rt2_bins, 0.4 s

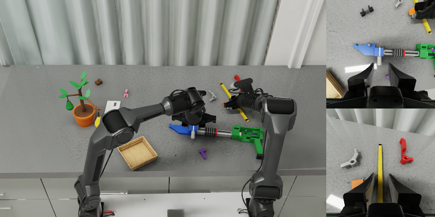R 460 -274 19, 74 22 -63, 29 -96 1, 33. L 249 -75 95, 34 -11 -93, -14 -99 6, 32. Camera -653 64 1065, 71 -2 -70, -2 -100 0

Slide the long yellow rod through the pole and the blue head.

0 128 127 128 128 128 128 172 128 128 128 128 128 128 169
